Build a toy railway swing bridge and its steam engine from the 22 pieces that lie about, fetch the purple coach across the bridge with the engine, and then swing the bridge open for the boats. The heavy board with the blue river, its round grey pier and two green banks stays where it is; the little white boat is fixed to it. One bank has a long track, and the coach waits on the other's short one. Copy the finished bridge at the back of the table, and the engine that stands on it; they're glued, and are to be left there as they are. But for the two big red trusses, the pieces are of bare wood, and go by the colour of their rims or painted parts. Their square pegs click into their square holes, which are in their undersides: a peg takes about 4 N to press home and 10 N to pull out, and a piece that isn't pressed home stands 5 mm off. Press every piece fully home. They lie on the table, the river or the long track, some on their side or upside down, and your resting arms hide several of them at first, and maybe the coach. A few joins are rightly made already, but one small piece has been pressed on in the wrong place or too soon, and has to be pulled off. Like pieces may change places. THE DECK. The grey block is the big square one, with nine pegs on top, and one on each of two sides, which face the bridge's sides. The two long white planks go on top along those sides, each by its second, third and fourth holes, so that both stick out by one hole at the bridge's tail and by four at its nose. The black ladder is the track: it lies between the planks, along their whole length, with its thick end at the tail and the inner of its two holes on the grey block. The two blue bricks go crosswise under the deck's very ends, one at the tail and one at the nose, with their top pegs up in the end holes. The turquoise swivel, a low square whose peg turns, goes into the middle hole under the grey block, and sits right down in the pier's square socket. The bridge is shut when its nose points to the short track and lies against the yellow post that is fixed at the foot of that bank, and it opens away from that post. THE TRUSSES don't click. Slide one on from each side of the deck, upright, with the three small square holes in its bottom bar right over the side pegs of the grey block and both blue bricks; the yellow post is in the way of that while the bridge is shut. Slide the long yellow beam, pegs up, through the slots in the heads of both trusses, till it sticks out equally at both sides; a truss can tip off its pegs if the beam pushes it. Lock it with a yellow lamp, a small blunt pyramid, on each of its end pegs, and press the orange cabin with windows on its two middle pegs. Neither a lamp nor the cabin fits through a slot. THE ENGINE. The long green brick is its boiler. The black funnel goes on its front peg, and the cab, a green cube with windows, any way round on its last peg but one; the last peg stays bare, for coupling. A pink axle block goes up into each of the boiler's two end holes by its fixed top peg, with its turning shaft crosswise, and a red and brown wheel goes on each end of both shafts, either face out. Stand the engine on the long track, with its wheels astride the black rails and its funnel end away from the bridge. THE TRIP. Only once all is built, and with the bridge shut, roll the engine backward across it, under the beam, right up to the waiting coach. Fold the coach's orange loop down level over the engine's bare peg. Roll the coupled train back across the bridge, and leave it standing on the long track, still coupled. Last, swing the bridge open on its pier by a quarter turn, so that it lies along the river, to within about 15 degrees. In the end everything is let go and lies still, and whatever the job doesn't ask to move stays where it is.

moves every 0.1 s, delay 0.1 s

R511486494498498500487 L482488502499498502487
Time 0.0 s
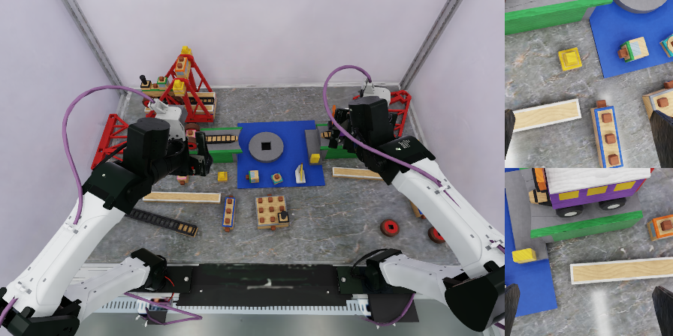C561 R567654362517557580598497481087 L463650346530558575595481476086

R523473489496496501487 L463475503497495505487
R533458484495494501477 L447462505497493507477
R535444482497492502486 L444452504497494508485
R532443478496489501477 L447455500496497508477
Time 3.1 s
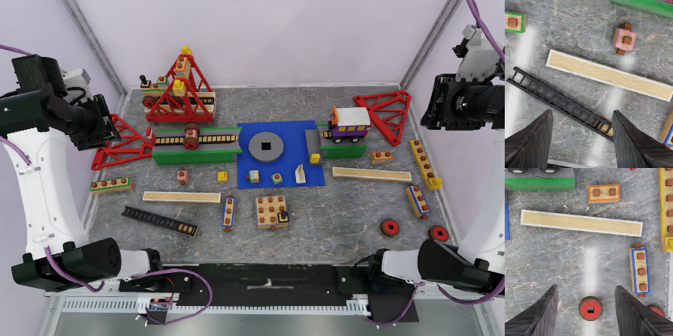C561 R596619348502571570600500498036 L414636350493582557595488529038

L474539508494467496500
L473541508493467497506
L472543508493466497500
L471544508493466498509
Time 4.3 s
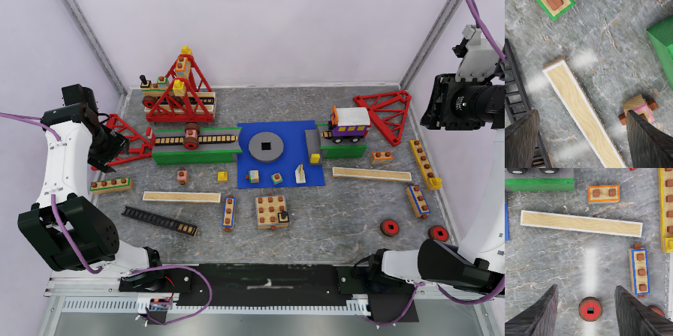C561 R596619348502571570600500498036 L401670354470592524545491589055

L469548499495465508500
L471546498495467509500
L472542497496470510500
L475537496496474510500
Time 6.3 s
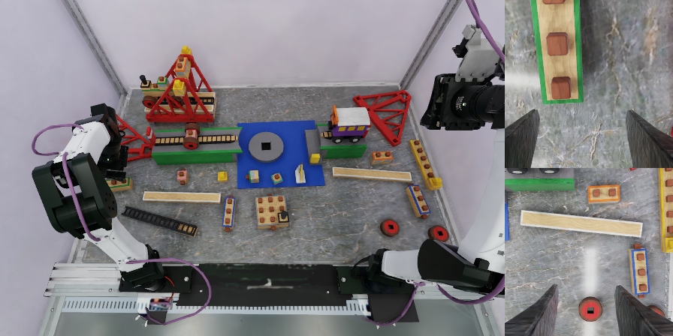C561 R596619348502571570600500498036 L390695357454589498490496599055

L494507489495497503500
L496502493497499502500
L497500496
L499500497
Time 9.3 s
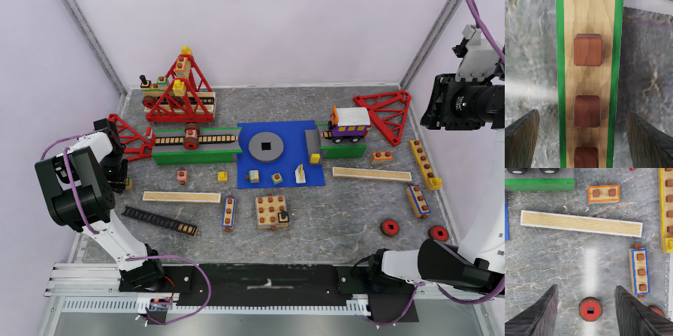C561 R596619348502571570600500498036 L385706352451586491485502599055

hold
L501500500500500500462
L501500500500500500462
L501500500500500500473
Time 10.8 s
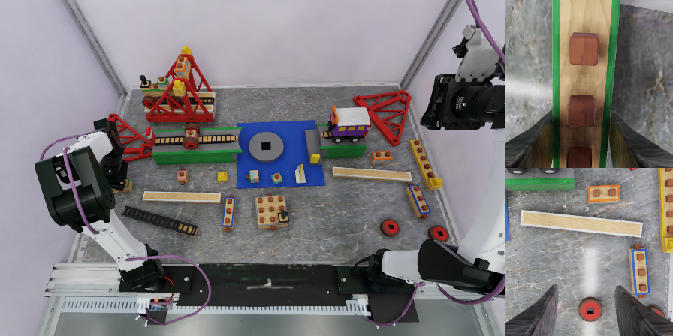C561 R596619348502571570600500498036 L386705351451587489486504599032

L536457515505506501490
L541465515505506501490
L542473514504504501490
L541479512504503501490
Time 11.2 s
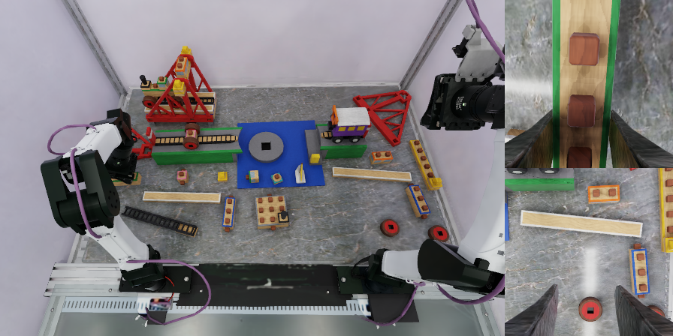C561 R596619348502571570600500498036 L397698355451587493494505600032

L538487512504503501490
L531493512505502501490
L525497511505501501490
L520499509504500501490
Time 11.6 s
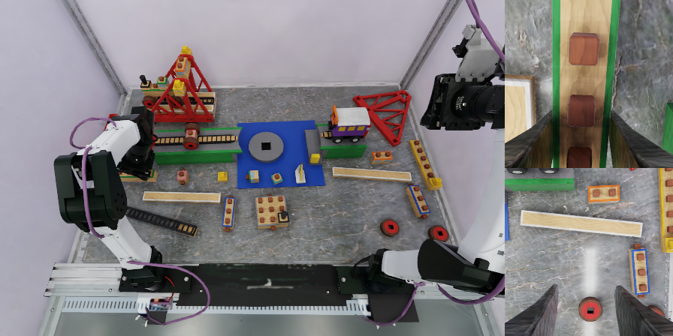C561 R596619348502571570600500498036 L409698357451587497501504600032

L516501508503500501490
L510505506
L505507505
L502508504
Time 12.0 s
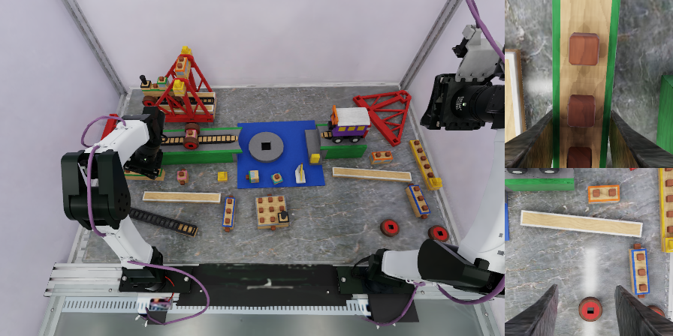C561 R596619348502571570600500498036 L414699359451587499503502600032

L502508504
L502508504
L503507505
L502505505
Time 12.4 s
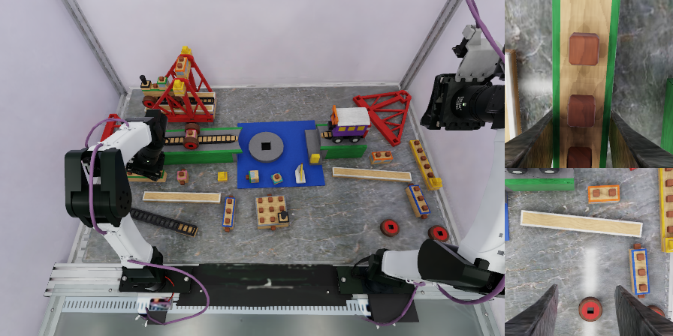C561 R596619348502571570600500498036 L415702359451587499502502600032

L501503505
L501500504
L501499503
L501498503
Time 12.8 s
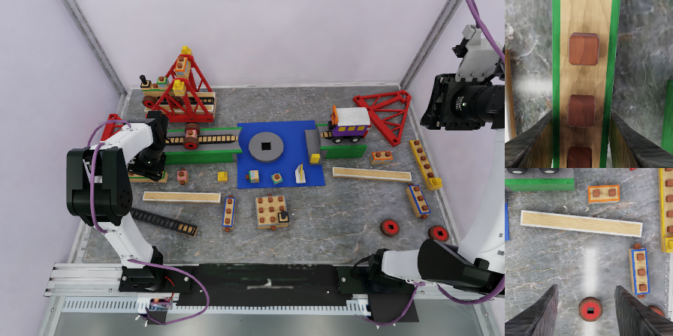C561 R596619348502571570600500498036 L415703359451587499502502600032

L500498503
L500498503
L499498502
L499498502
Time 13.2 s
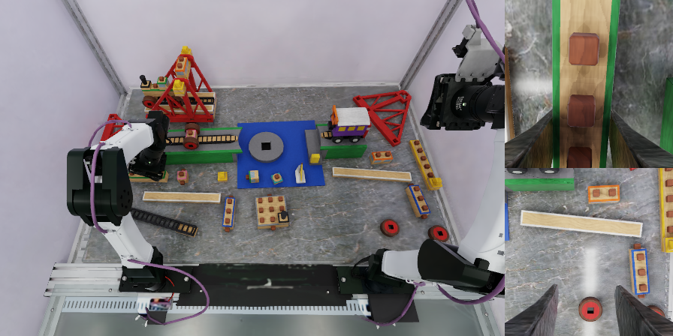C561 R596619348502571570600500498036 L416704359451587500501501600032

L499498502
L499498502
L499498502
L499499502
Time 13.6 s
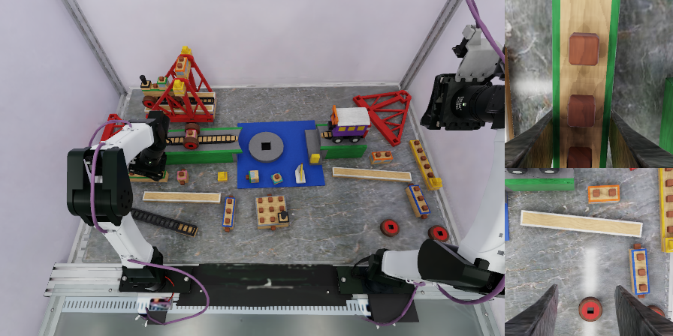C561 R596619348502571570600500498036 L416703359450587500501501600032

L499499502
L499499502
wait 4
L500499501
hold
hold
hold
L500502501
L499505501501498499490
L499507501
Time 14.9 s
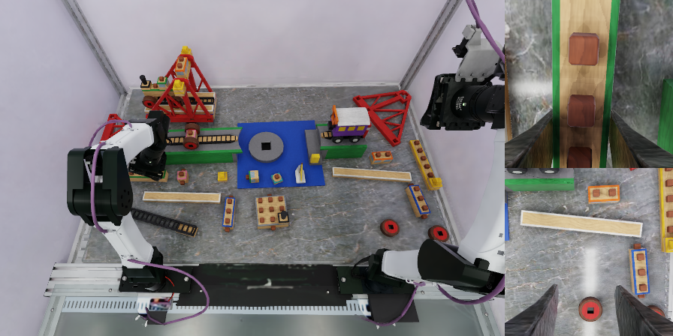C561 R596619348502571570600500498036 L415703360450587500501500600032

L499508500
L500510499500498499490
L500510497
L500511496
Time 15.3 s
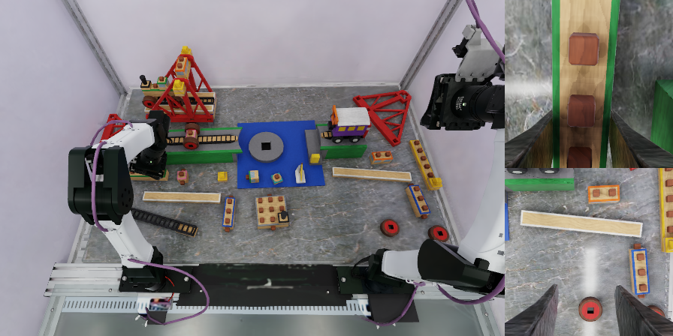C561 R596619348502571570600500498036 L415704361450587502501499600032

L500509494
L500508493
L500508492498498499490
L500508491498498499490
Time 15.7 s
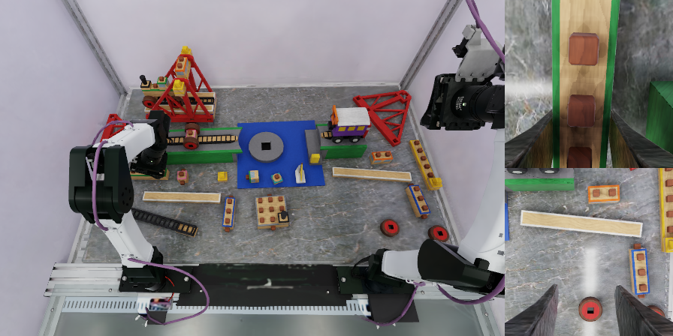C561 R596619348502571570600500498036 L415705362450587502501498600032

L500508491498498499490
L500507492497499499490
L500505494
L500503496
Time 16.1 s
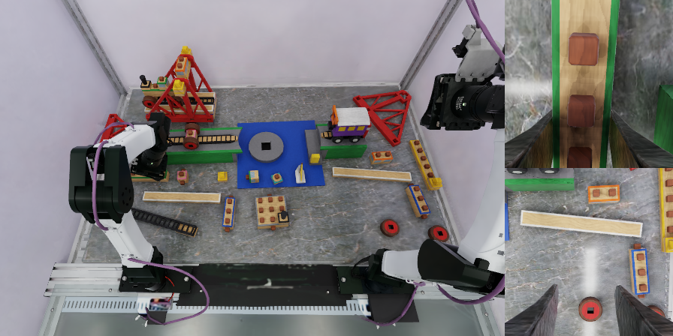C561 R596619348502571570600500498036 L415706361450587501500498600032

L500502496
L500502496
L500502497
L500502497
L501502497
L501502497
R488509498496498503500 L500501499500500499508
R476519496492496506500 L500500500
R466528494489495509500 L500499502501500500500
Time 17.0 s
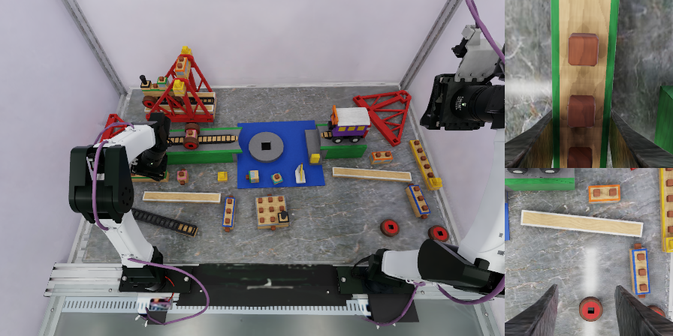C561 R595620348500572569600501499036 L415706361450587501500499600032

R462532491486495510505 L500499501501500500516
R462531488486497510505 L500499501501500500516
R462529487486498510500 L500499502501500500512
R463530487485498509512 L502494503
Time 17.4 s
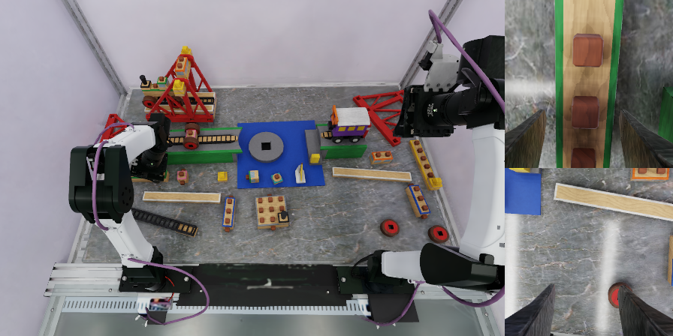C561 R584630347489580559599509506040 L415707361450587501500499600046

R463530486485499508512 L504489503
R464530487484499507509 L505485503
R463531487483499506512 L508476503
R464531489483499505512 L510467505
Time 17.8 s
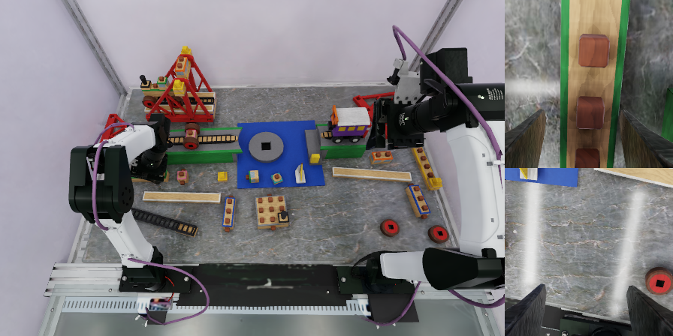C561 R572639344481587546598518508054 L415707360450587499499500600047

R464534490482499505508 L512459507503501500500
R464536490481500503512 L511465506503502500500
R464535491482500502511 L509472503503502500500
R463533493483500502508 L507479502503502500500
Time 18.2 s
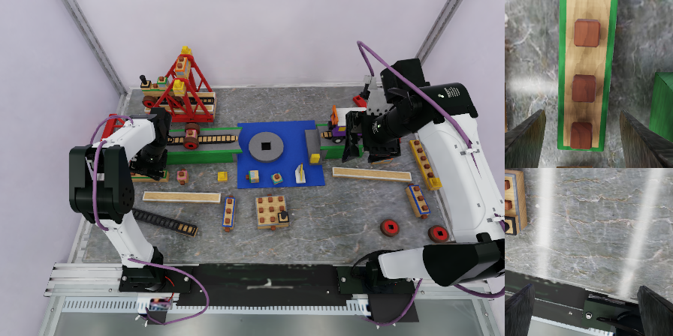C561 R561649340476592530597522509070 L417701361450586498498501600047

R464533493483500501512 L505481503503501500500
R464533493483500500512 L505482505504502500500
R463533492483500499508 L505482506505502500500
R463533491483500498500 L505483507505502500500
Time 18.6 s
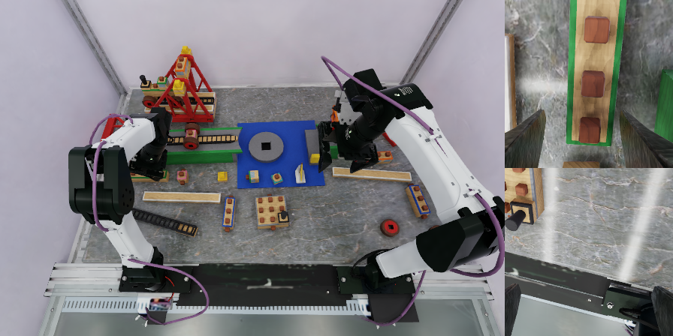C561 R550658338476596514597523508086 L417700360450586497498502600047

R463533490483500497500 L503488505504501500500
R463533489483500496500 L501495503
R463532488483500495500
R462530487483500494500 L500503499
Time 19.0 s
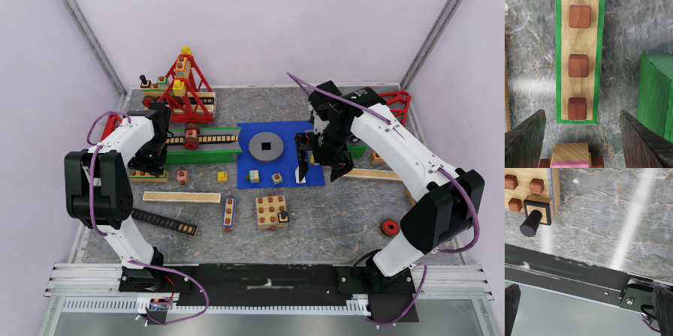C561 R539669336480598499598520507086 L418696362450587502499497600047

R463527488484500494500 L500503499
R462523490485501494500 L500503499
R462522489486501493500 L500503499
R465520488486501492500 L500503499
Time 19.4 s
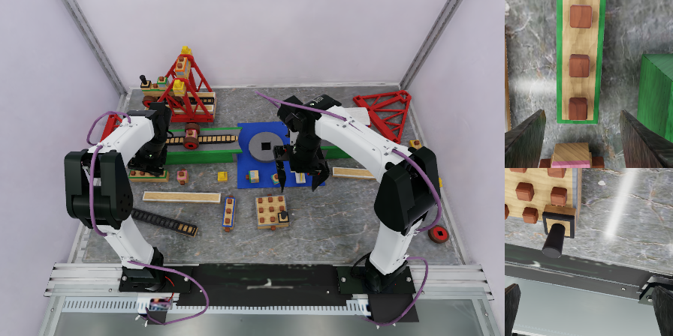C561 R528679334487598485599514507086 L418696361450587502499497600047

R477512488488501493500 L500503499
R483510487489501493500 L500503499
R488508487490501493500 L500503499
R488508487491501493500 L500503499
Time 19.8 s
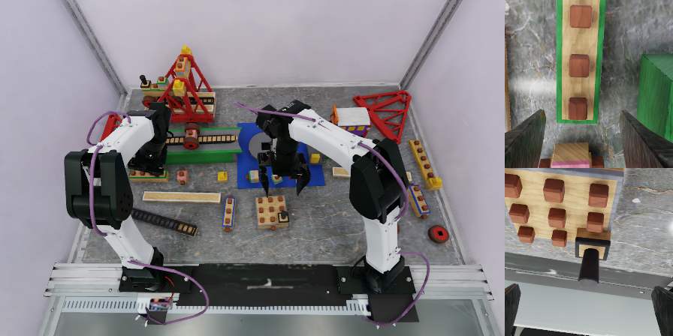C561 R519686334492597478599510507086 L418696362450587502499497600047

R488509486490500492500 L500503499
R491508486491500493500 L499503499
R494504488492501493500 L499502499
R497502488492501494500 L499502499
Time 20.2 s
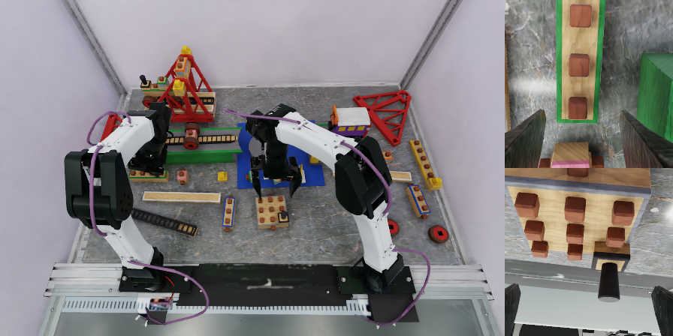C561 R514690333496596474599506508086 L418696362450587502499497600047

R497501488493501494500 L499502499
R497502488493500494500 L499502499
R497503487492500494500 L499502499
R498501488493500495500 L499502499
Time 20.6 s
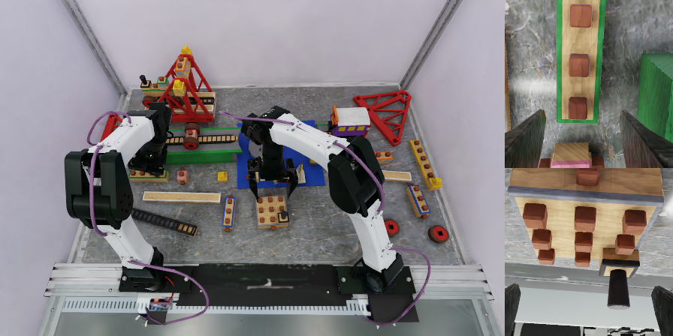C561 R512692333498596472600504508086 L418696361450587502499497600047

R500499489493500495500
R502496489494501496500
R502495489494501496500
R503496489494501496500
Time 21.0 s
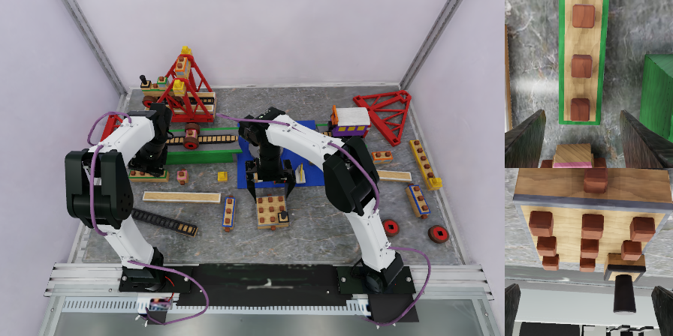C561 R511693333499596471600503508086 L418696361450587501499498600047

R503496489494500496500
R503496490495500497500
R503497492496500497500
R503498495497500498500
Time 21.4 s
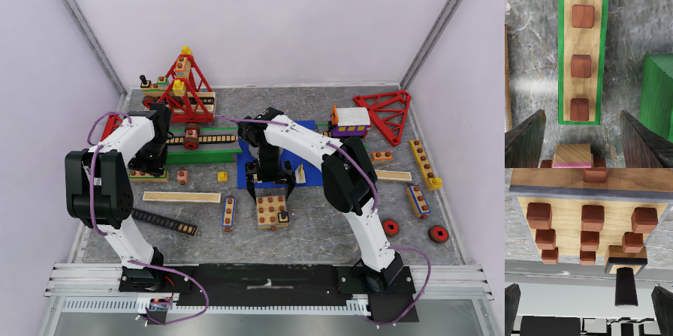C561 R511693331501595468600501508086 L418696361450587502499498600047

R502499498
hold
hold
hold
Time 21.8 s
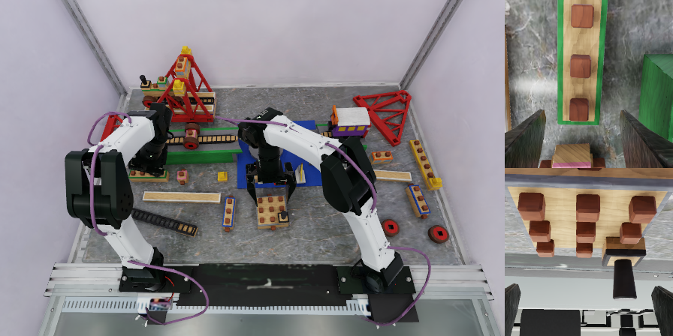C561 R512692330503594465600500508086 L418696361450587502499497600047

hold
R499509500
R499515498
R500520497
R500520496500501500500
R499518497
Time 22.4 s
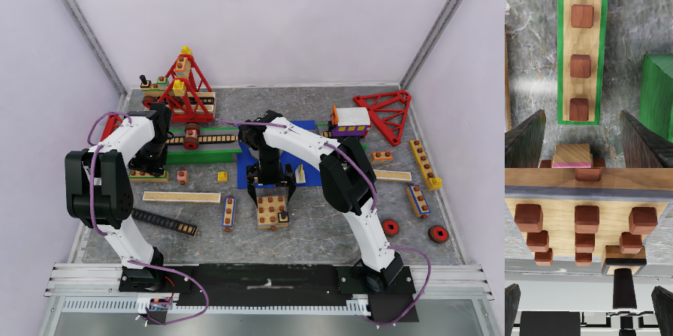C561 R512695329503594465600499508086 L418696361450587502499497600047

R498516498
R499516497
R499514497
R499514497
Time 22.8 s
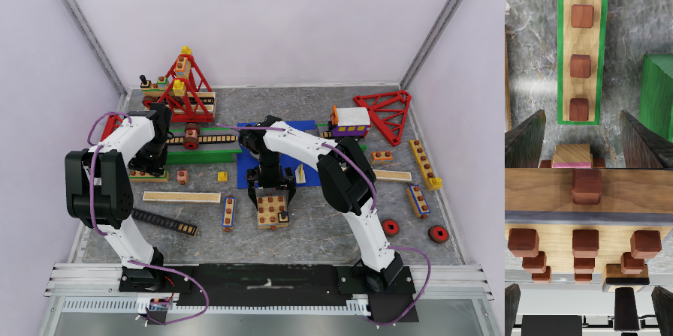C561 R513698328503594465600499507086 L418696361450587502499497600047

R499513498
R499513497
R499510498
R500508498
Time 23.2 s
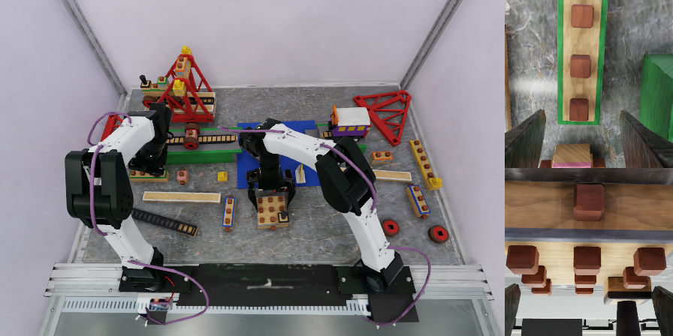C561 R512701328503594466600500507086 L418696361450587502499497600047

R500506498
R501506497
R501506497
R501506497
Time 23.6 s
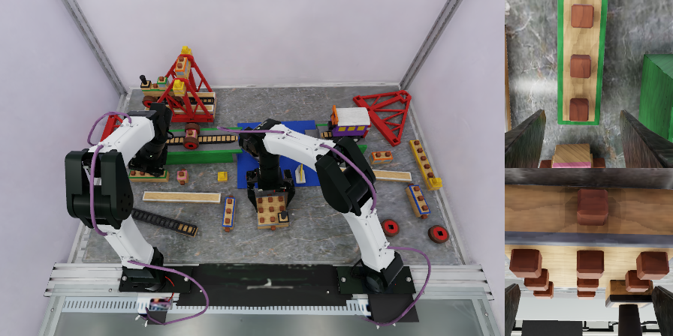C561 R512701328502594466600500507086 L418696361450587502499497600047

R501504498
R500502499
hold
hold
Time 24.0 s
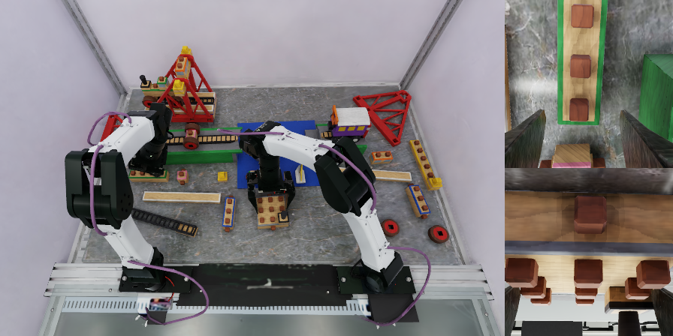C561 R512702328503594466600500507086 L418696361450587502499497600047

hold
R500499500500500500477
R500499500500500500477
R500499500500500500484
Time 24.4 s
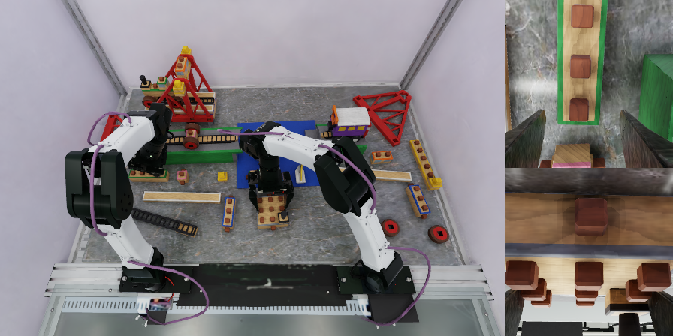C561 R512703328502594466600500507078 L418696361450586502499497600047

R500499500500500500487
R500499500500500500487
R500499500500500500487
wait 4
R500484500501498500490
R500469500501496501490
R501467500503488502490
R502469500504481504490
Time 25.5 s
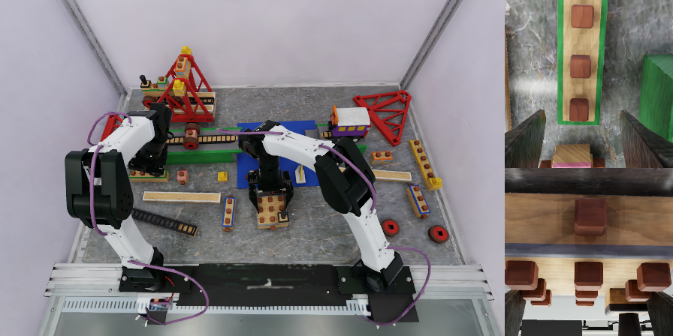C561 R512701328503594466600500508077 L418696361450586502499497600047

R505476498505475505490
R507478498505472505490
R507478500507470506490
R505477503508469508490
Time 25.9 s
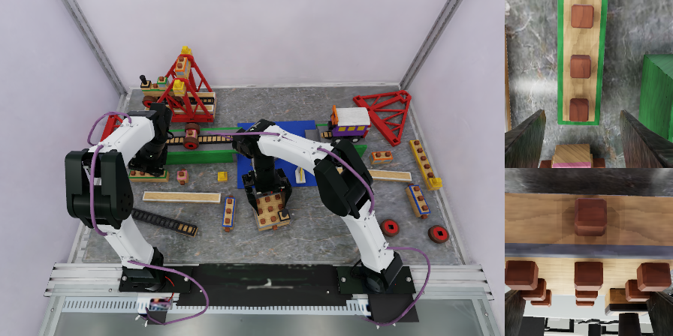C561 R511698326506594467596503527077 L418696361450586502499497600047

R505477504508469508490
R505476504508468508490
R505477505508468508490
R505477505508468508490
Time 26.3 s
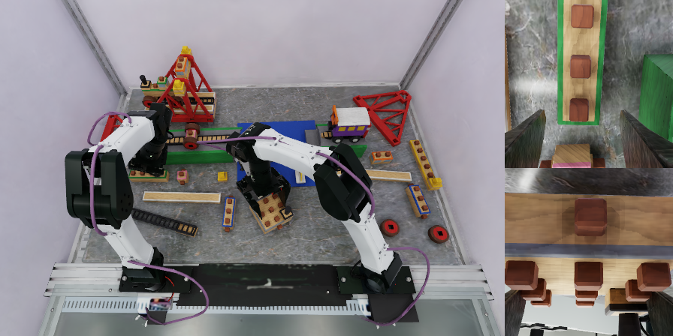C561 R512696325509596473585507551077 L418696361450586502499497600047

R504478505508468507490
R504479506508468507490
R505481505508468506490
R505483505508468506490
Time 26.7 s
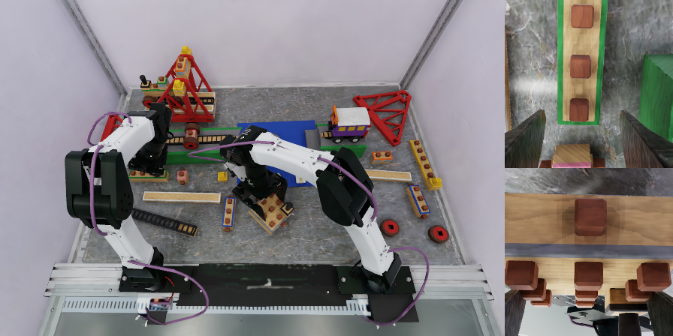C561 R512694324510597479568509573077 L418696361450586502499497600047

R506485506508468505490
R505486507508468505490
R503486508508468505490
R503487508508468505490
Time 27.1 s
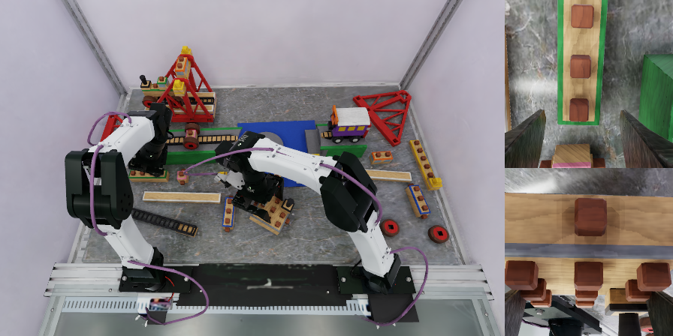C561 R513692323512598484545508589077 L418696361450586502499497600047

R502487508508468505490
R502487508509468505490
R501487508509468505490
R501487509509468504490
